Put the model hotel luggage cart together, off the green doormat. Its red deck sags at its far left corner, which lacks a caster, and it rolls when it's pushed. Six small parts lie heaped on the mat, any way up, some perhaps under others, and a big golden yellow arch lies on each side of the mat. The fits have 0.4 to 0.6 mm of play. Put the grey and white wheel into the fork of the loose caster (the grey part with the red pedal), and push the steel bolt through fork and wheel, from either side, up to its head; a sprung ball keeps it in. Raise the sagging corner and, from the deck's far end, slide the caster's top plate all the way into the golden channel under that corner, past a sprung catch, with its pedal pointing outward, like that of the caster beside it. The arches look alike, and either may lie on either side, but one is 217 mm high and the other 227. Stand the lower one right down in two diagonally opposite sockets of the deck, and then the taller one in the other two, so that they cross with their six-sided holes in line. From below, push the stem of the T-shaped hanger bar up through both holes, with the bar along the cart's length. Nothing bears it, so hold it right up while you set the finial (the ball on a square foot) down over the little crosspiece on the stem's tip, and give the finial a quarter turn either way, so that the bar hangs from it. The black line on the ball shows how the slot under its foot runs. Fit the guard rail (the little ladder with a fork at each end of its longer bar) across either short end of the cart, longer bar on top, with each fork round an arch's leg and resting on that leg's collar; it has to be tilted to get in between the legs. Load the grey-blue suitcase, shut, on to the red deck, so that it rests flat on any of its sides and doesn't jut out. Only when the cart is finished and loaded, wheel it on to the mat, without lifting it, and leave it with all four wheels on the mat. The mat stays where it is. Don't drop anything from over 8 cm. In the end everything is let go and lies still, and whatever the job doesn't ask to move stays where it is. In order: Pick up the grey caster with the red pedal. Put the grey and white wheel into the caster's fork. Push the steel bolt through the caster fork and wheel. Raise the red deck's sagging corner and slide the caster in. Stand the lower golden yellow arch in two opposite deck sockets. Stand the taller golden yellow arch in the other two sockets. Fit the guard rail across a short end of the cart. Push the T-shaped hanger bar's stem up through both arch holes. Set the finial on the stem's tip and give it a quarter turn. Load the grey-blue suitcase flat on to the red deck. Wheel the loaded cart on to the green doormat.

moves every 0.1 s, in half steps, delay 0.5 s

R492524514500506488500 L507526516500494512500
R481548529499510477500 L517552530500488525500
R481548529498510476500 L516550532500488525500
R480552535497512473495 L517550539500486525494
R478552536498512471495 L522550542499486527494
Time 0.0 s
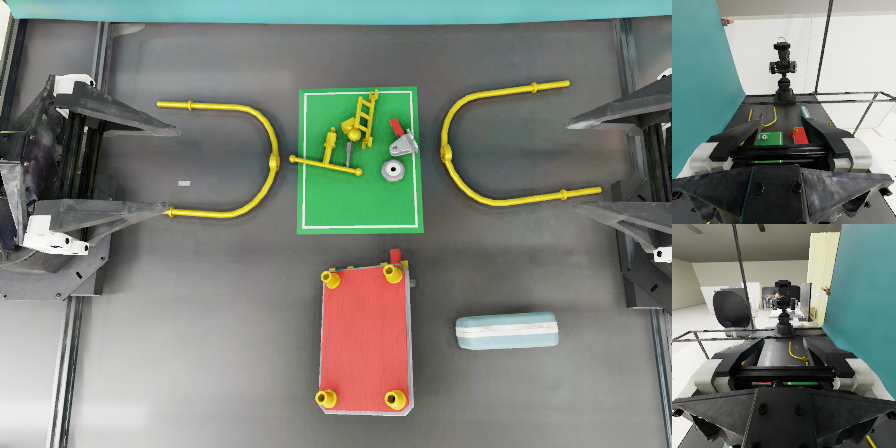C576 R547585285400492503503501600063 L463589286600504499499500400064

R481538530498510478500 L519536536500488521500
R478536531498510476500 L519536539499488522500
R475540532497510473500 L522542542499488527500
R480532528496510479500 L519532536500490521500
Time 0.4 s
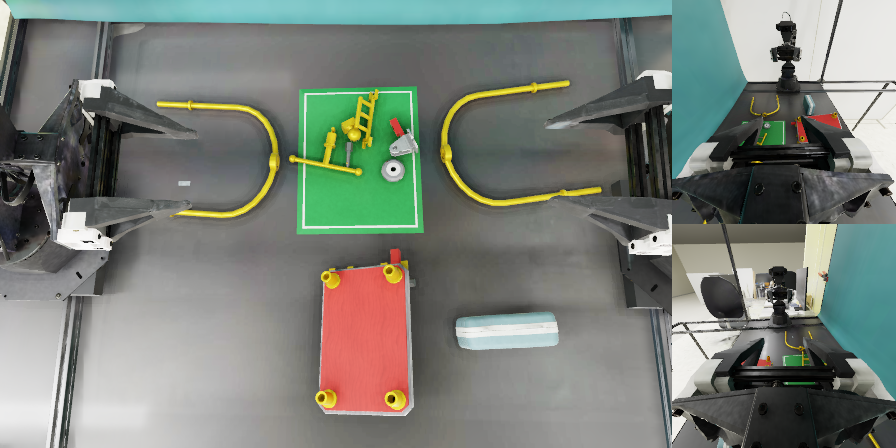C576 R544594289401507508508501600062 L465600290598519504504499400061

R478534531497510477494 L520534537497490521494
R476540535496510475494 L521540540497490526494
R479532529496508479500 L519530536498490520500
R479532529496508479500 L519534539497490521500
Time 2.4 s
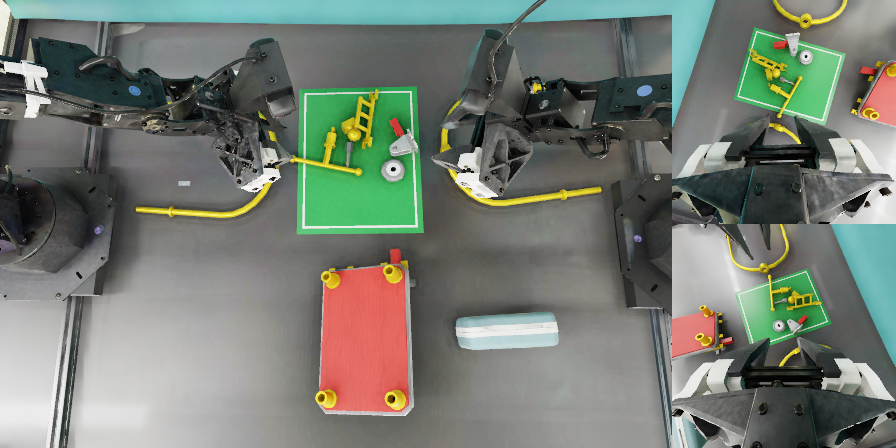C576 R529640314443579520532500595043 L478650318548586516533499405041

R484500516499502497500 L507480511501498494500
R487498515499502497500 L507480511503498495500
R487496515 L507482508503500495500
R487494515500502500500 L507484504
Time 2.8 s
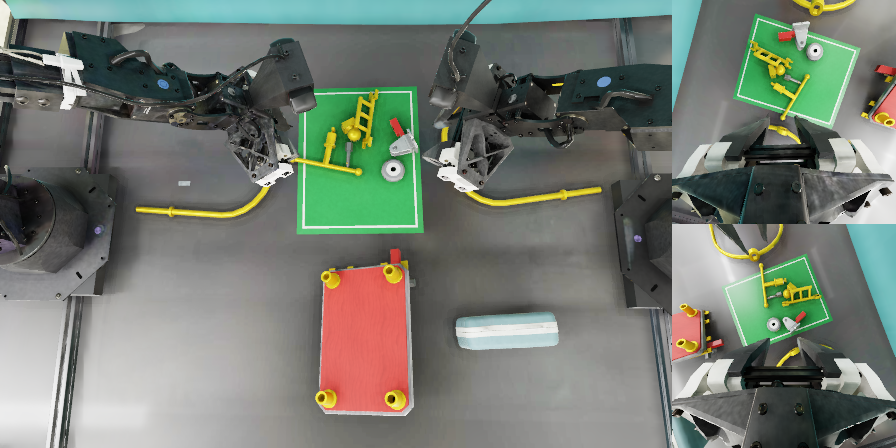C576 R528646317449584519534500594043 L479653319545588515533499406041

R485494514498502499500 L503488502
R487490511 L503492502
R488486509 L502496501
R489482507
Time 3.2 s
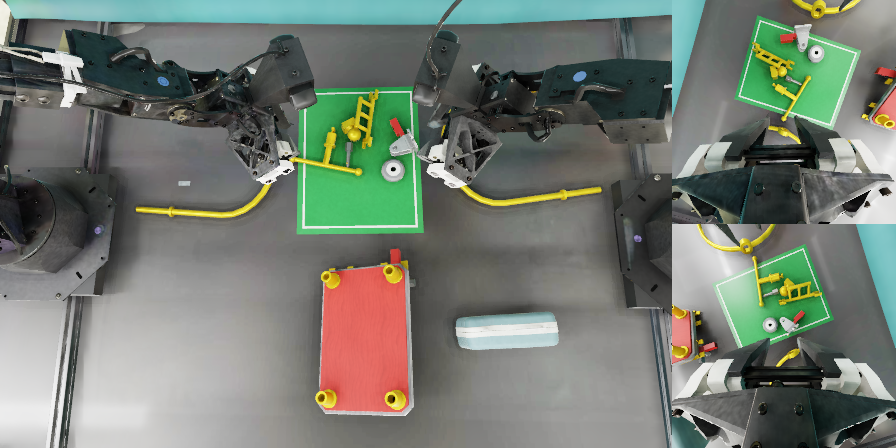C576 R527649319453587518535500594043 L479652320545588516534499406041

R492482507
R492482507
R492482507
R493482505
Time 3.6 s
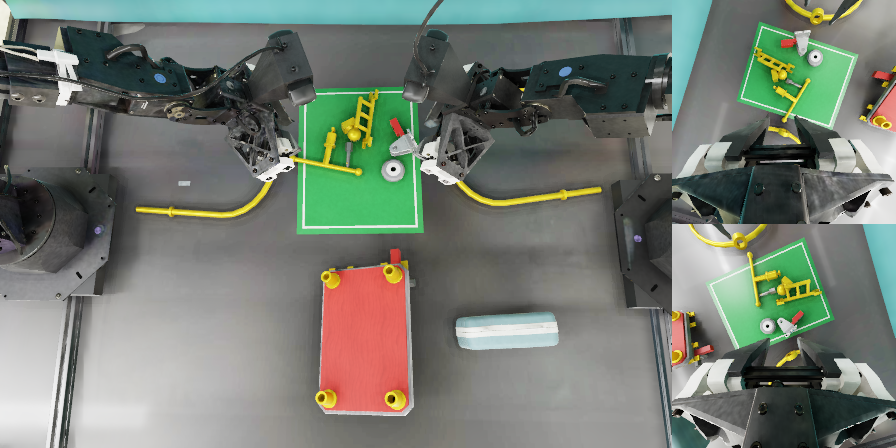C576 R526651320456588517536500593043 L480650321547587516534499406041

R495484504
R496488502
R497492501
R498496499
hold
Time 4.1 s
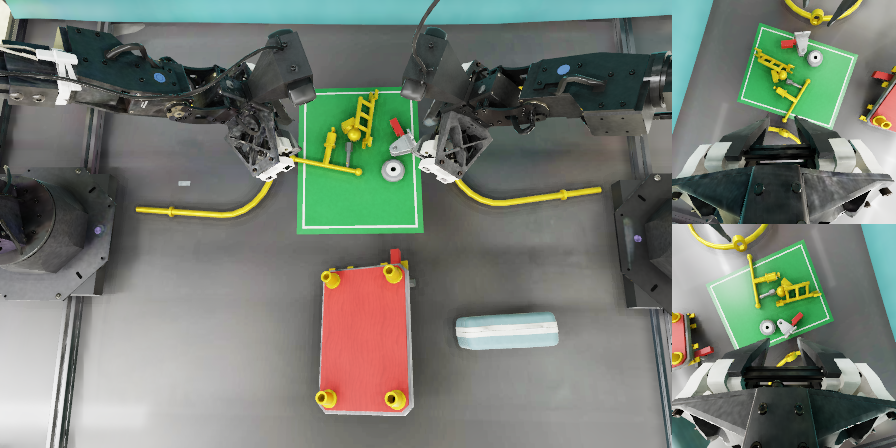C576 R525650321456588517536500593043 L480650321547587516534499406041

hold
hold
hold
R497504501496514491500
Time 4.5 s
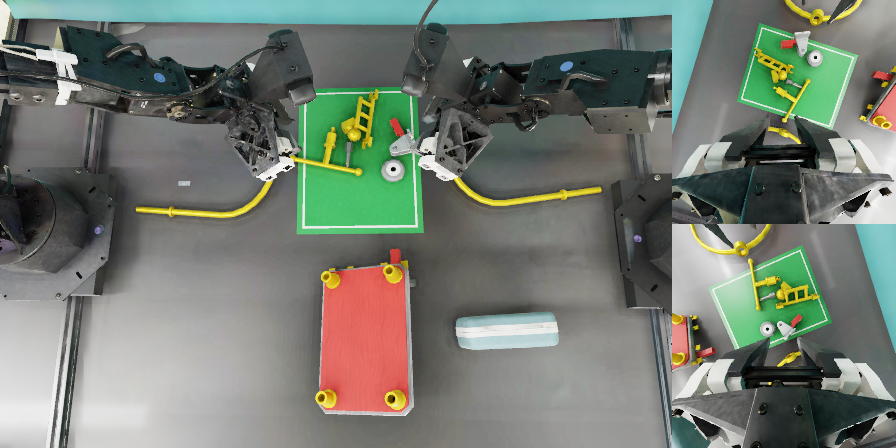C576 R525649321455587517536500593043 L480650321547587516534499406041

R493508501493526484500
R490514497490530478500
R491520495489530475500
R493522496489530475500
R494520499489532475500
R492520498489532475500
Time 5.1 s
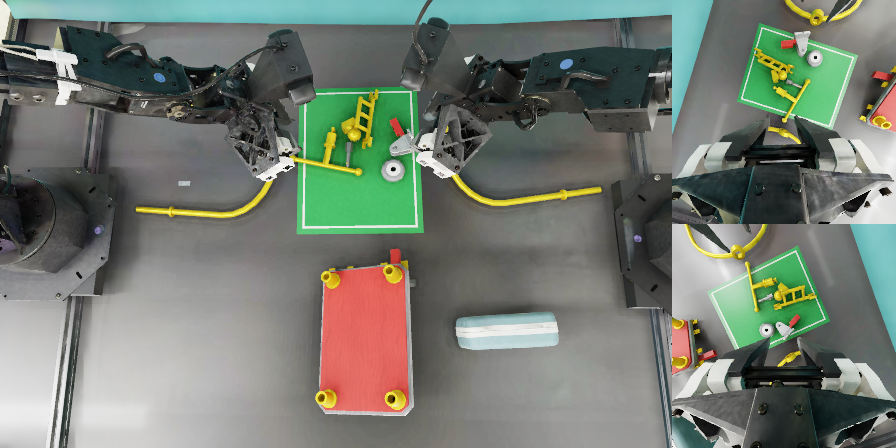C576 R524648322459589519545502589043 L480650321547587516534499406041

R493520496489532475500
R493520496487532474505
R493518496487532474505
R493518496487534474505
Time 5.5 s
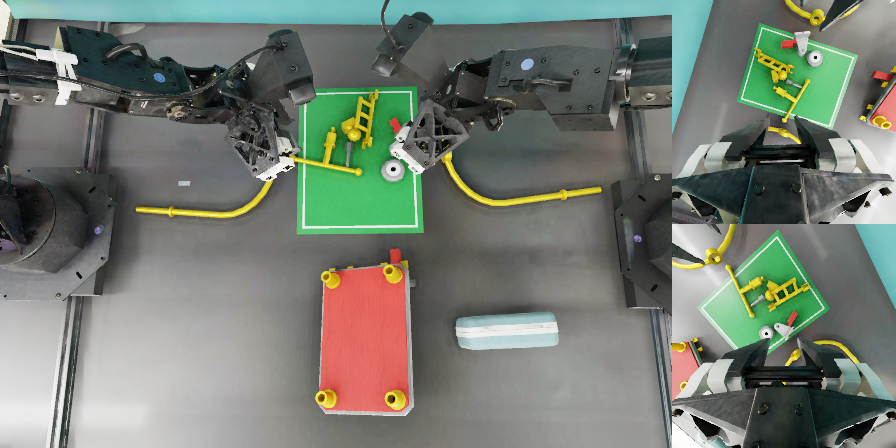C576 R523649322473594520561501579043 L480650321547587516534499406041

R493518496486534476500
R493518496486534476500
R494516499488534477500
R498512499492522482500
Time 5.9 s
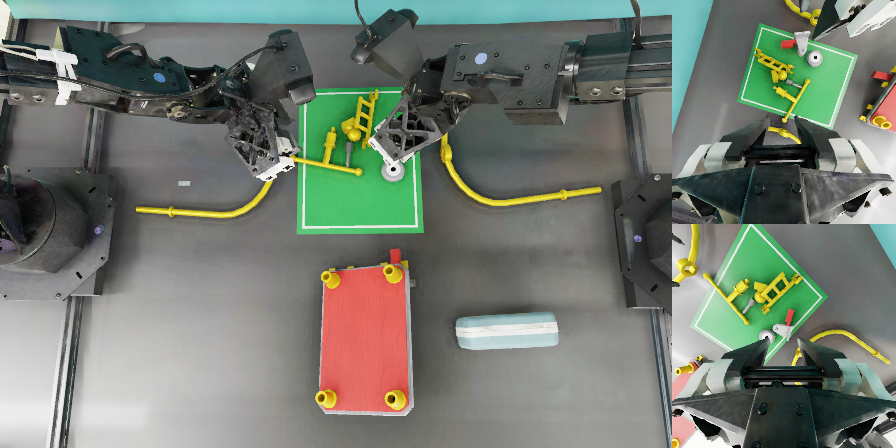C576 R521652323492598516578496562047 L480650321547587516534499406041

R502506501496510491500
R503506502498504495500
R505506503
R505504503
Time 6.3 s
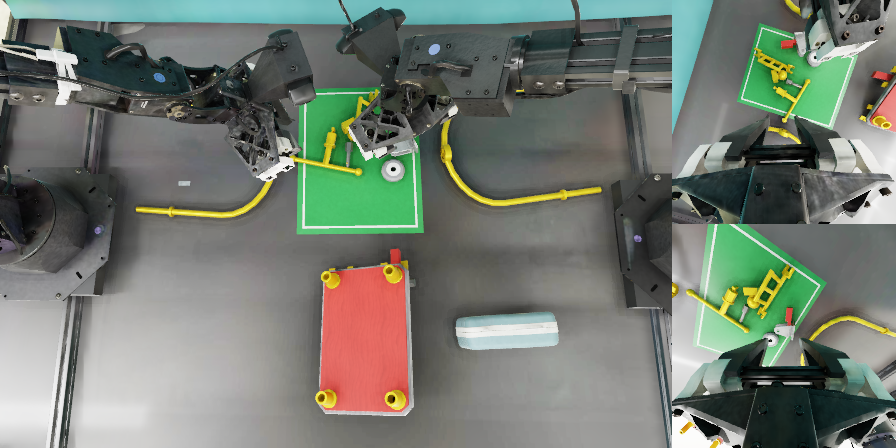C576 R519654322506599509588491547049 L480650321547587516534499406041

R505504503
R503504502
R503504502
hold
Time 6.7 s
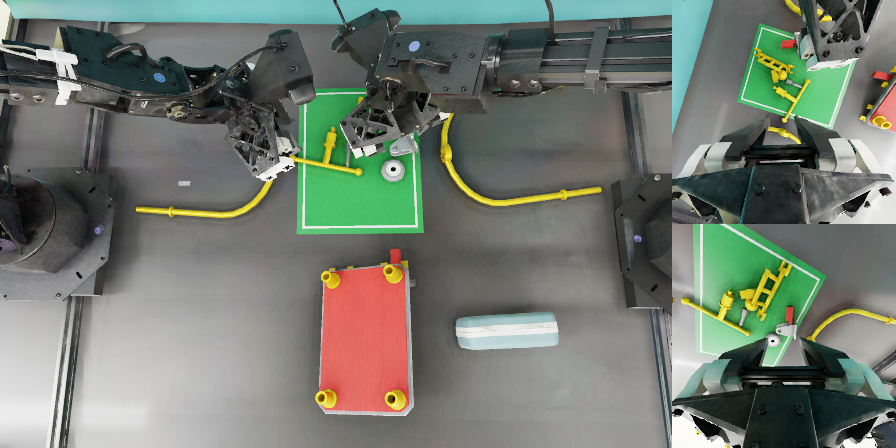C576 R518654322511599506590487542049 L480650321547587516534499406041

hold
hold
hold
R502514501
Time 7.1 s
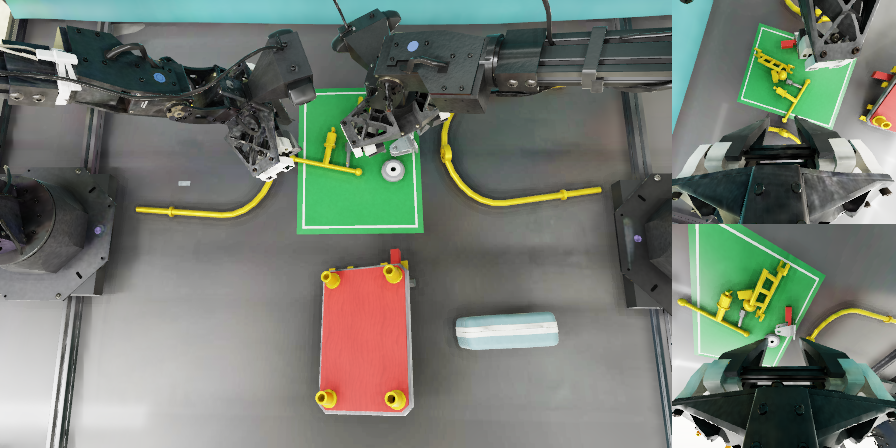C576 R519655322512599506590487541049 L480650321547587516534499406041

R502526501
R506534501
R510528499
R512526500
R510524499
R511524501
R512524500
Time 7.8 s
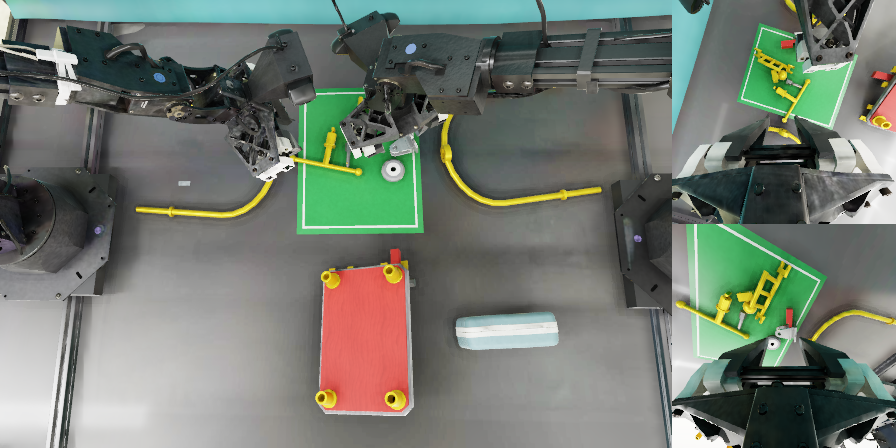C576 R519657322511599507590487541049 L480650321547587516534499406041

R512524500
R510524499
R511518497
R511512497
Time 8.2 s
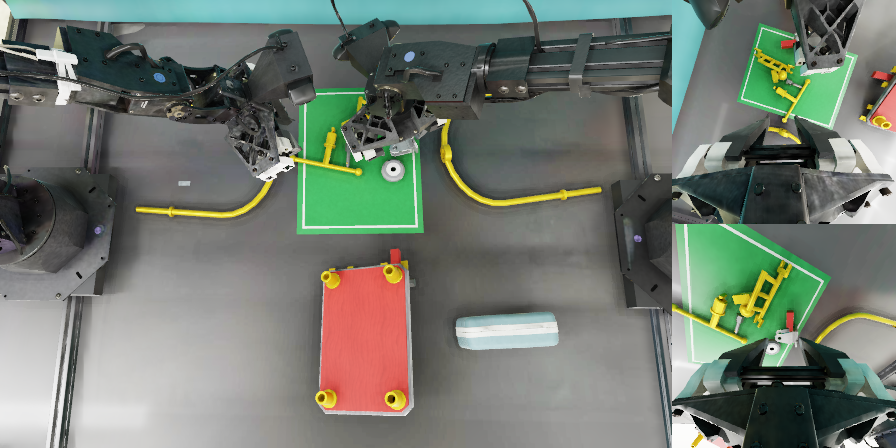C576 R519660323511599507590487541049 L480650321547587516534499406041

R510508499
R508506498
R510506499
R508506498
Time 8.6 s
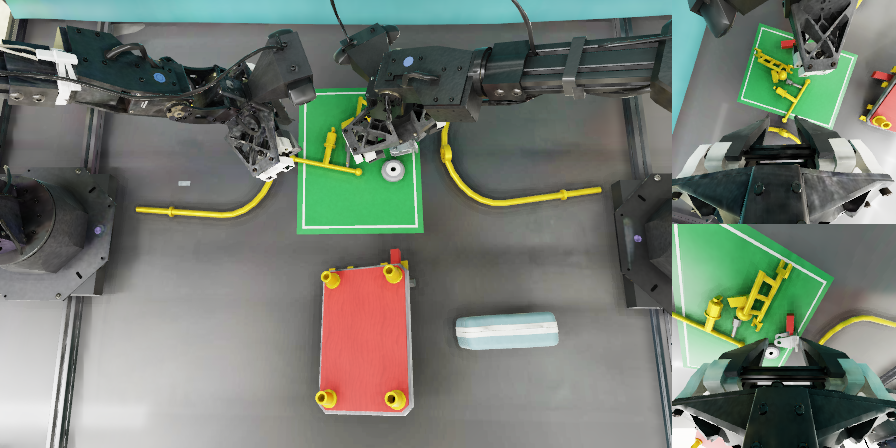C576 R519663323511599507590487541049 L480650321547587516534499406041

R504504498
hold
hold
hold
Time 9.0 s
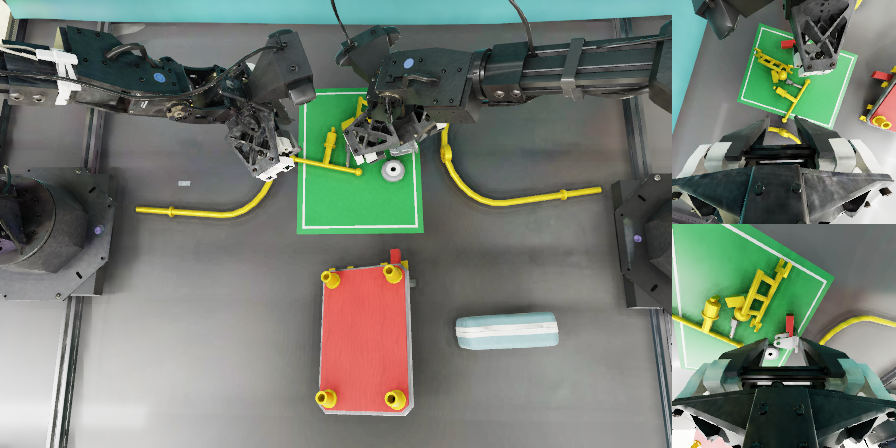C576 R520664323512599506590486541049 L480650321547587516534499406041

hold
R500500500500500500460
R500500500500500500460
R500500500500500500462
R500500500500500500462
R500500500500500500462
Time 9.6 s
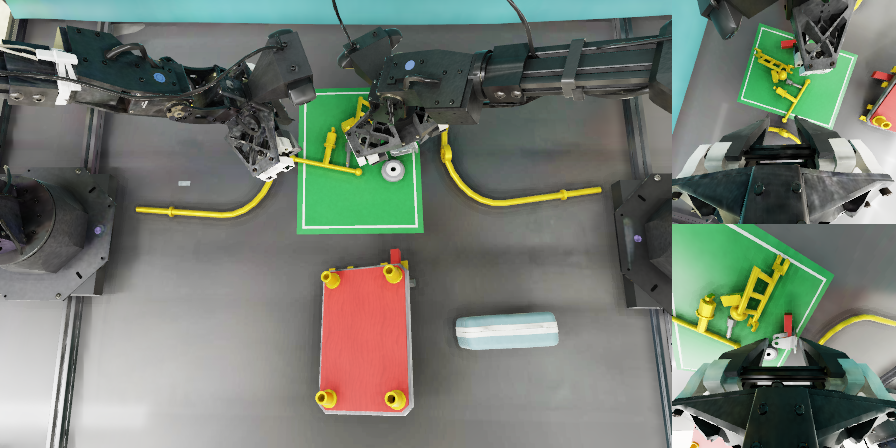C576 R520664323512599506590486541049 L480650321547587516534499406041

hold
hold
hold
hold
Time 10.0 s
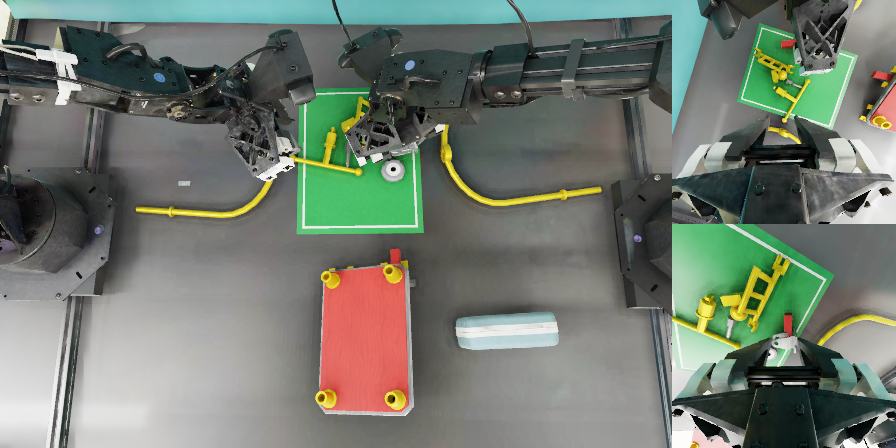C576 R520664323512599506590486541038 L480650321547587516534499406041

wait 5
R500466500 L508468498488490493500
R500434500 L515436497477480487500
R504402493502488508490 L522416501469476482500
R504384489505474516490 L522416501466476483500
R509392484504466521490 L523424499461478483494
R514406480505462519490 L522430498461482483494
R510418478508460518490 L523436499459486484495
R507422476510460519490 L523440499459486484500
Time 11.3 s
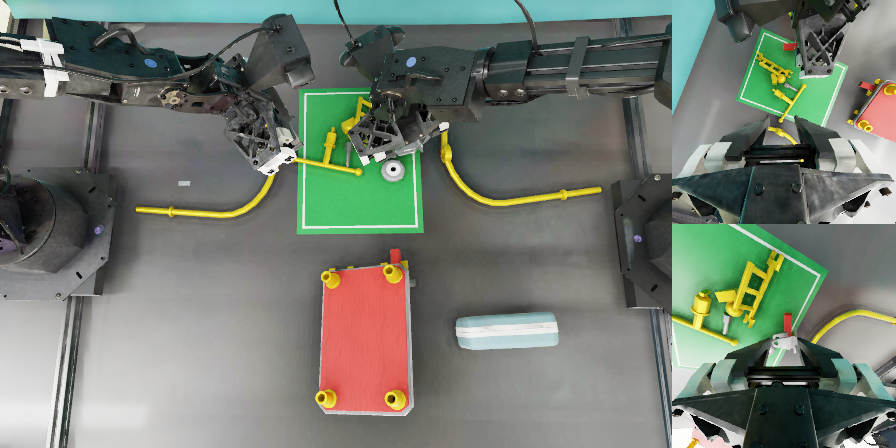C576 R522658322514599506589485542038 L482642320550586511542487410041

R502430480510458519490 L523446499459488484500
R498432483511458518490 L523450497459490484500
R493438484511460518490 L524456498457494483500
R491442483512458516490 L523464499456496484500
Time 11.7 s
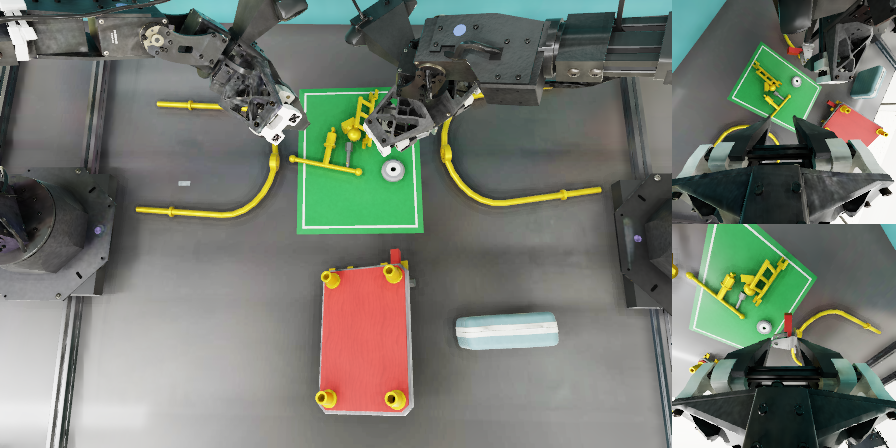C576 R525643320502599510580492560038 L485631320557582498550463422034

R486448485513458514490 L522472498454496483495
R482450487513458514490 L521472500455496482495
R476454489514460512490 L522476498455496482500
R472458489515460513490 L523478499457498483500
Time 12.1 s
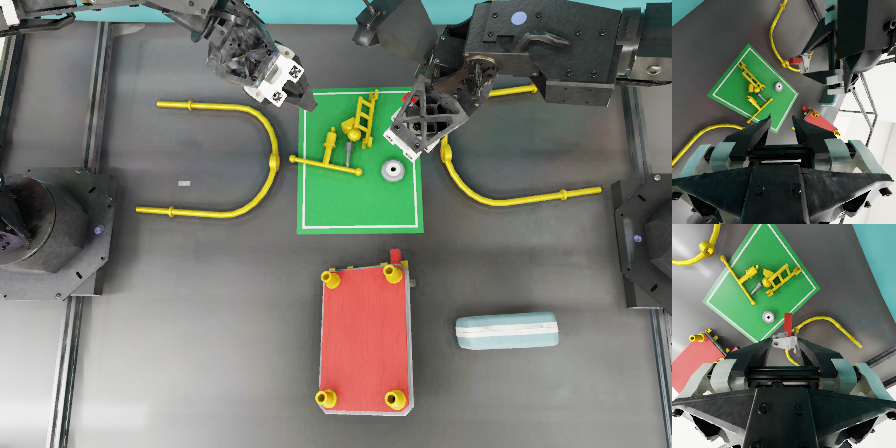C576 R525633318491599514565495576038 L488622319565575485551443435034

R464464491516458512490 L523486499457500483500
R459466491515458511490 L522492501455500482500
R453468494516460509490 L515496502470500488500
R449472496516464509490 L509498500485500494500
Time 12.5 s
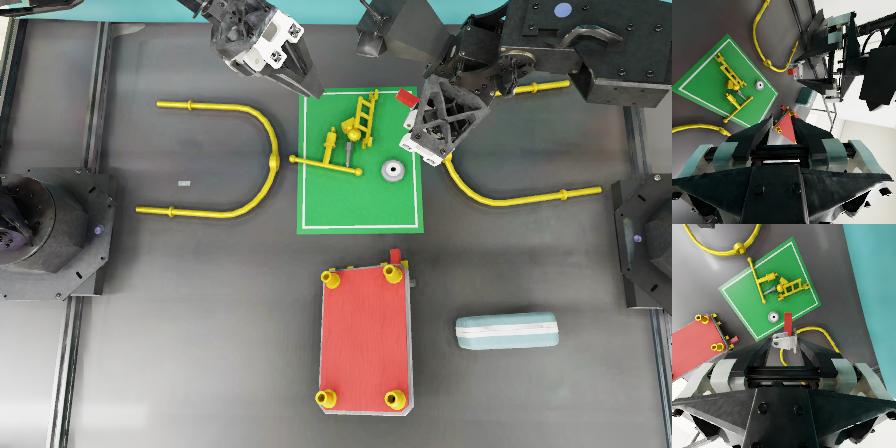C576 R523625316480596517542493590038 L491616319573560467545422457029

R456480496512472507490 L504498500
R462488499509478505490 L504500500
R465490501507482504490
R466492499505486503490 L504498500
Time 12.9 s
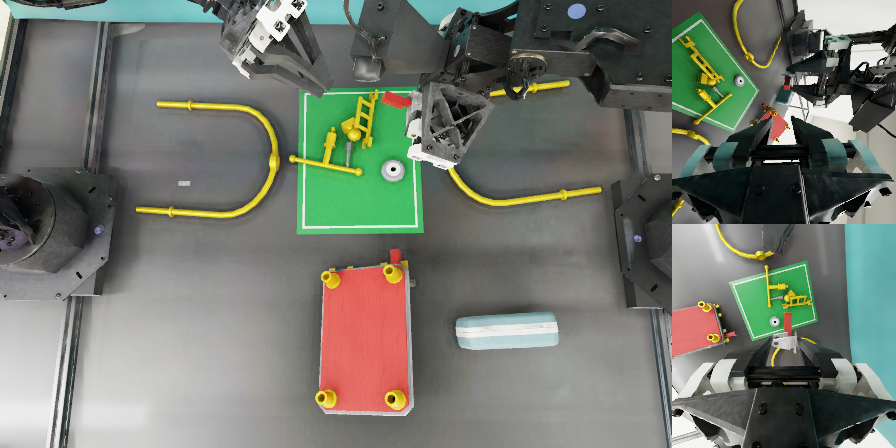C576 R520622315473594519522487597038 L494615318577546456539411476029

R468492500504488505490
R469492498504486505490
R469492498506486506490
R470490499504488505490
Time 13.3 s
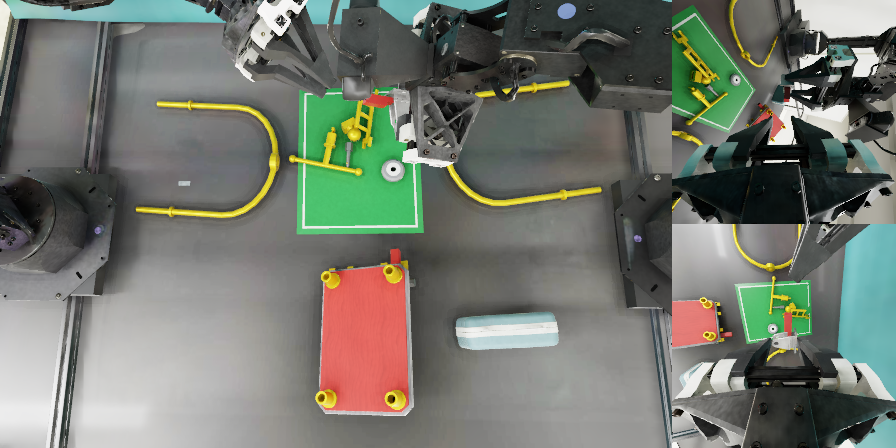C576 R515621315468593521507481598038 L495615318578543455538410479029

R476490498502492504490
R481488496502496504490
R484488496
R484488496
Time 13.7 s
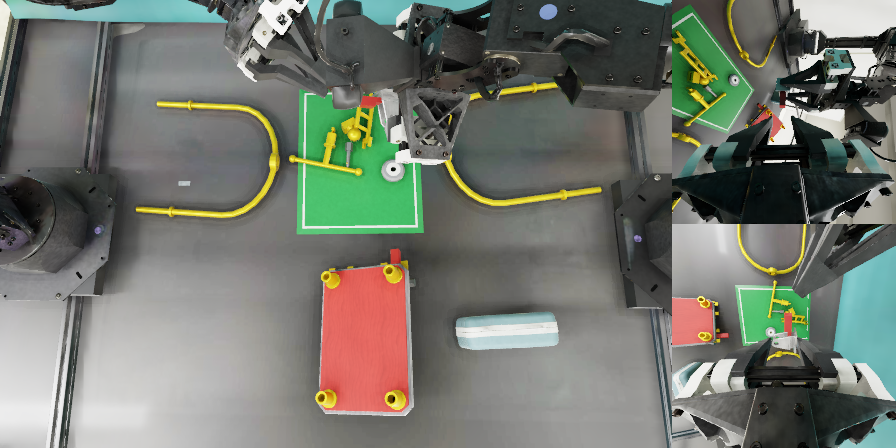C576 R512621316467592521500478598038 L495615318578543455537409480029

R487488495
R487490495
R490492494
R495494497
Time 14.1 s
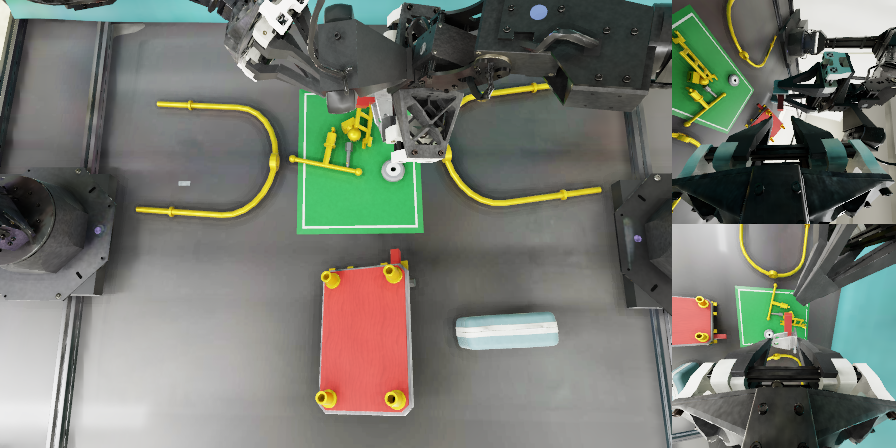C576 R510621317466592521496476597038 L495615318578542455537409480029

R497498498
hold
hold
L511508493501502498500
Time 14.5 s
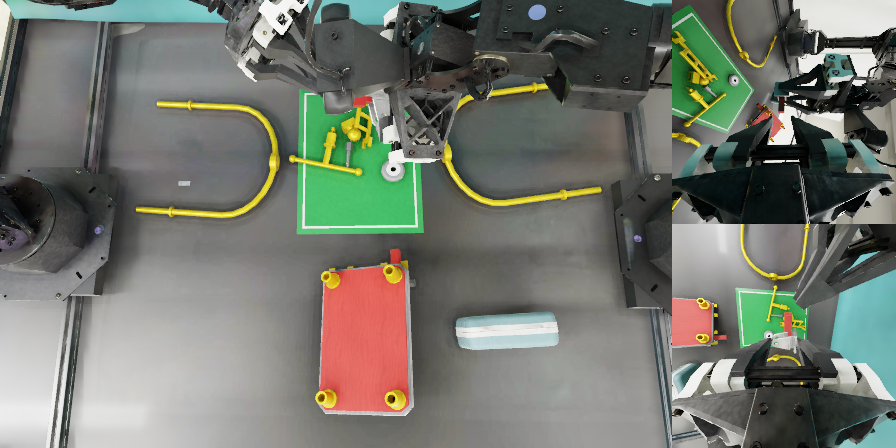C576 R509620316465591521496476597038 L495615318578542454537409480029

L522510485502502497500
L527512481502502497500
L521508480
L518506485
L516506488
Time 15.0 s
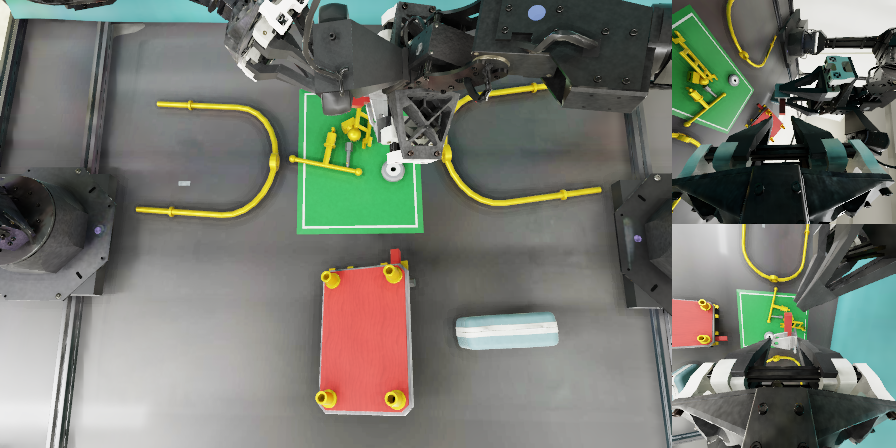C576 R508620316464591521496476597038 L496615319578542454537409480029

L516506488
L518506485
L515506486
L515508486
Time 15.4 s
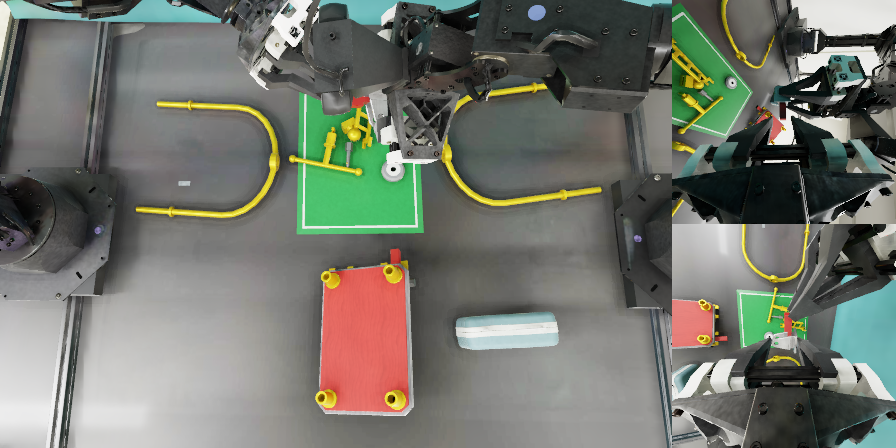C576 R508620316464591521496476597038 L499617316579541454536409479029

L510504490
L507502492
L504500493
L504500493
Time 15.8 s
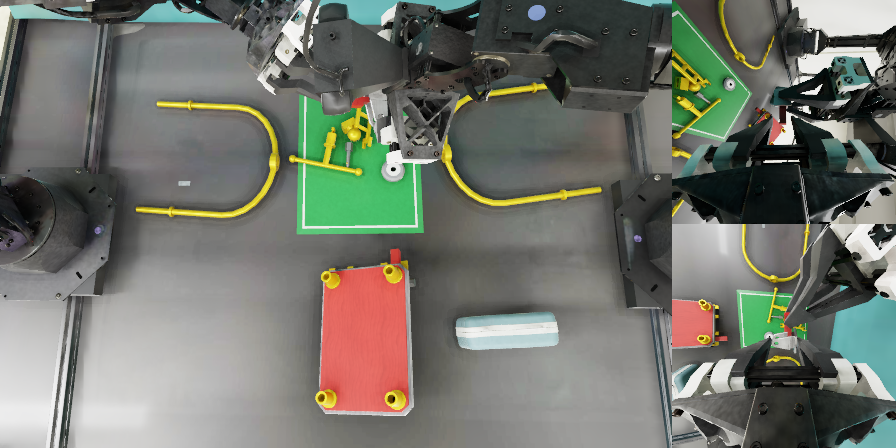C576 R508620316464591521496476597038 L501618315579541454536409479029

L503500495
L501498494
L501500494
L502498497
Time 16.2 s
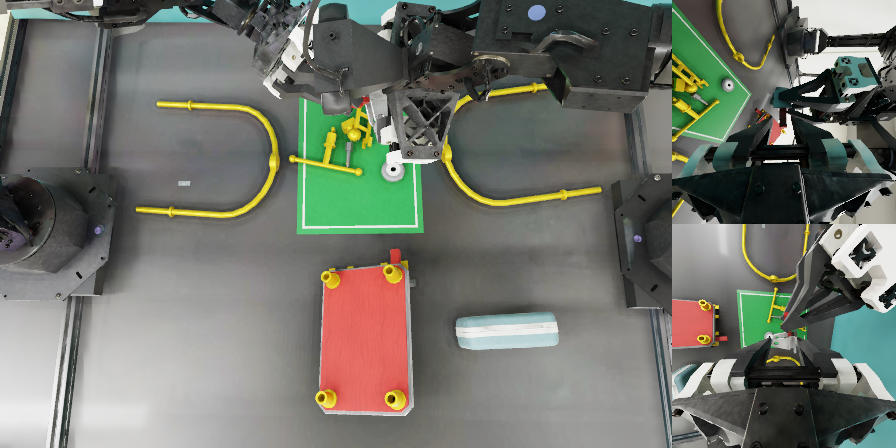C576 R508620316464591521496476597038 L502619314579541454535409479029

hold
hold
hold
hold
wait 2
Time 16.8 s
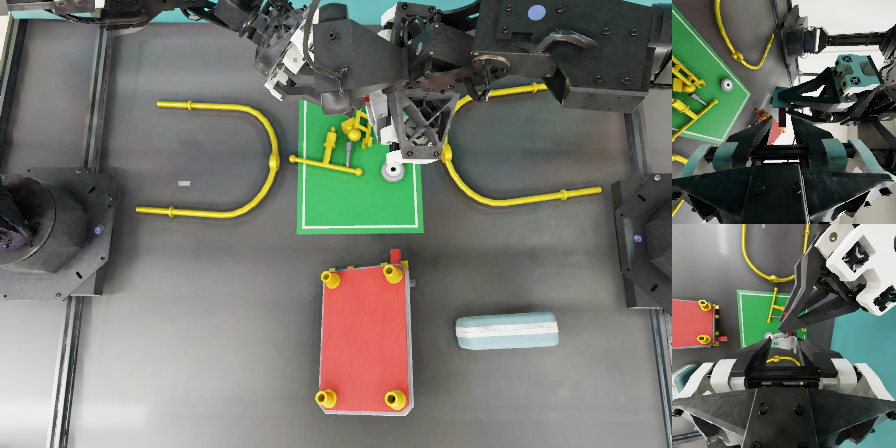C576 R508620316464591521496476597038 L503619314579541454535409478029

hold
L500500500500502500471
L500500500500502500471
L498500499500500500485
L500502500500500500490
L500502500500500500490
L500502500500500500490
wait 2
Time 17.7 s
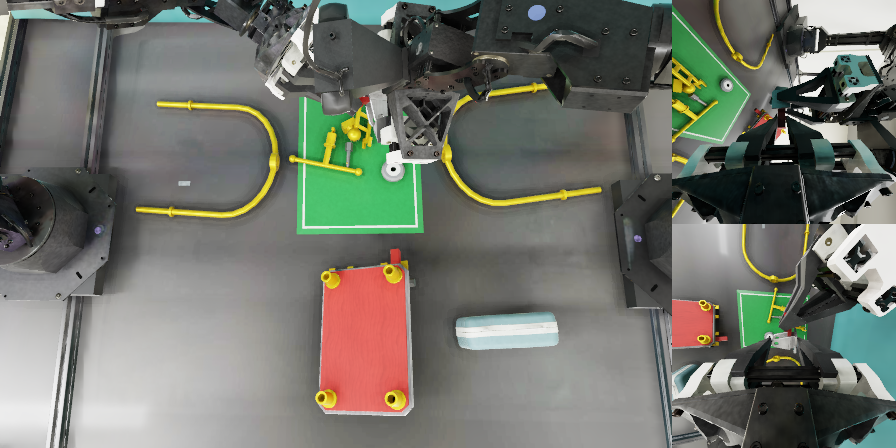C576 R508620316464591521496476597038 L503618314578542454535409478011

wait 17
R498498499500500500517
R499500502500500500517
R500500500500500500515
hold
hold
hold
hold
hold
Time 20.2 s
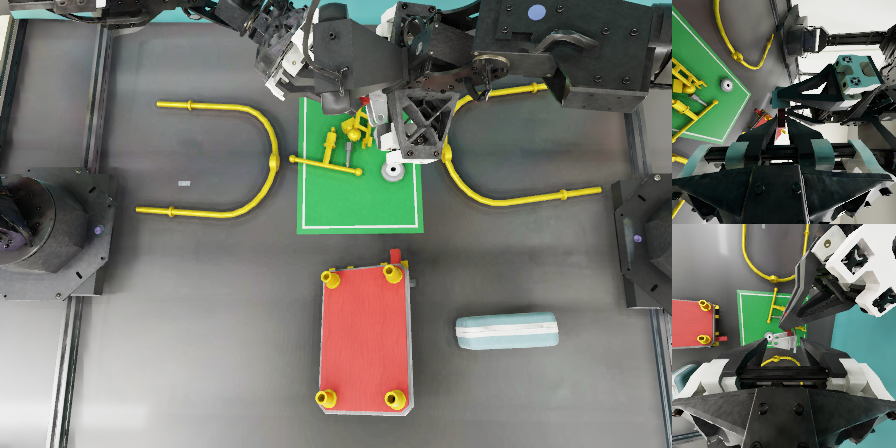C576 R508620316464591521496476597053 L503619314578542454535409478011

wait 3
R510476494 L485504473495500493490
R518454489 L472510447491500483490
R521440487 L467512437488500481490
R521480491496500495500 L464514426485500482490
R519532495492502486500 L461514423483500481490
R518558496489502482500 L463512431485498482490
R519578499487504479500 L463512435485498482490
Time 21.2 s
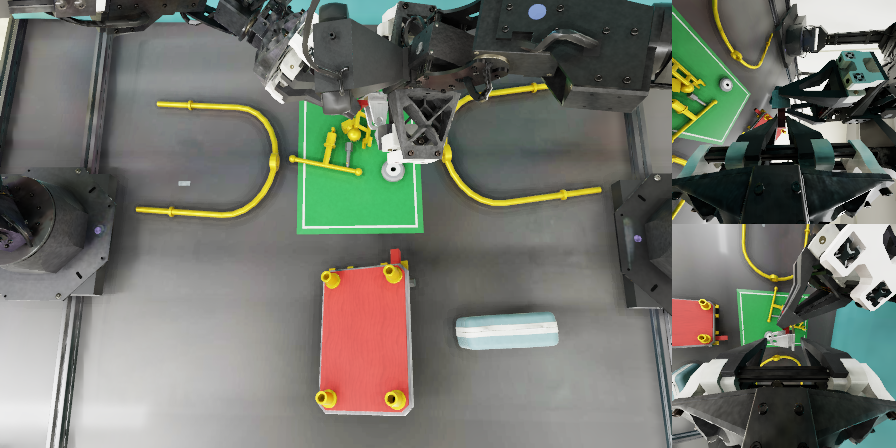C576 R509619315466592520496477597054 L501620311581537454531407480011

R520590502486504476500 L462514437485498482490
R521596503486504476500 L461516434485500482490
R518568501491502483500 L473510455488500489490
R518568501491502483495 L472514452487500490490
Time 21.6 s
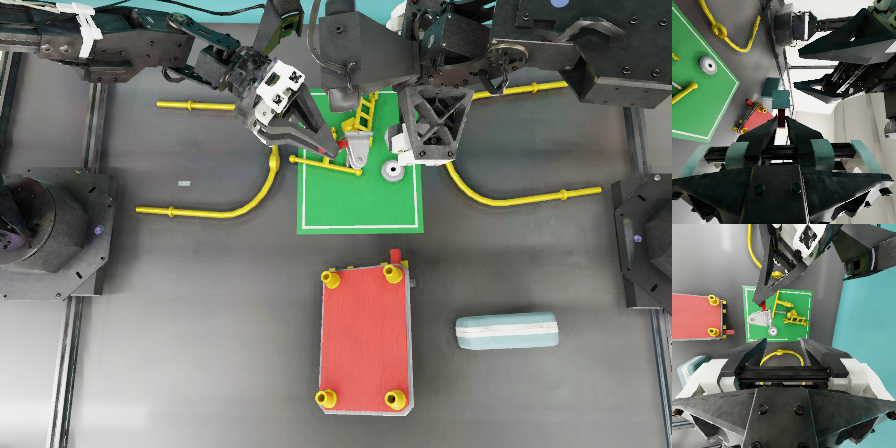C576 R511618313469594518495480598054 L496623299584524451520403486011

R517576498488502481495 L468522447486498488490
R519586499487502479500 L464524438485500487490
R518564501491502483500 L470518451487502490490
R516556500492502486500 L482512476490500497490
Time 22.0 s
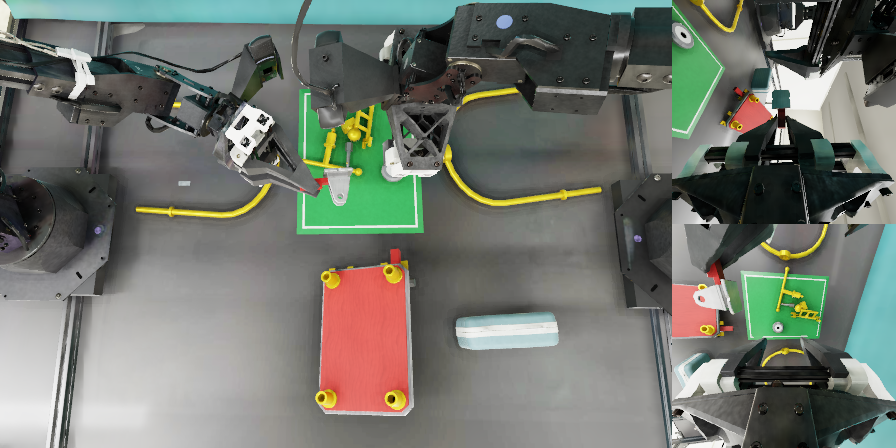C576 R513630313479597512495487599054 L491624290586513450510401492011

R516550500492502486500 L488510493
R515548502492502486500 L490510497
R515538502493502489500 L491510495
R511528501495500493500 L491510495
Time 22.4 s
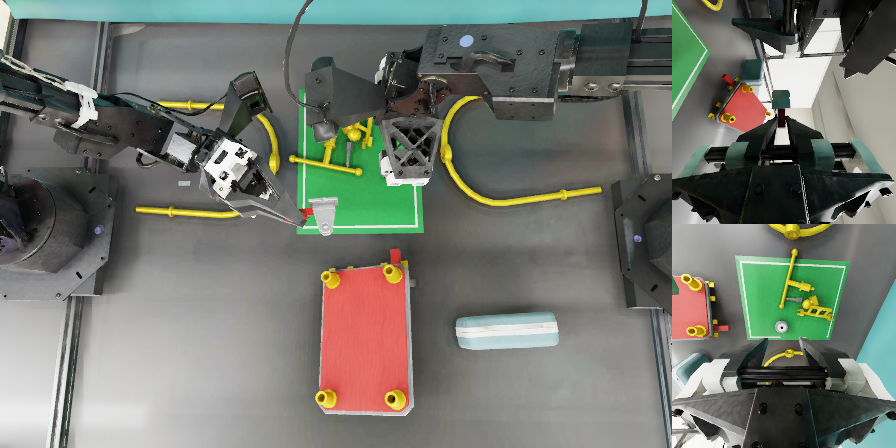C576 R514642313488599506495493600050 L487626281586502450501400498011

R508522502497500494500 L491510495
R506520501497500494500 L493506496
R506518501496500495500 L495504497
R505516503496502495500 L498502499
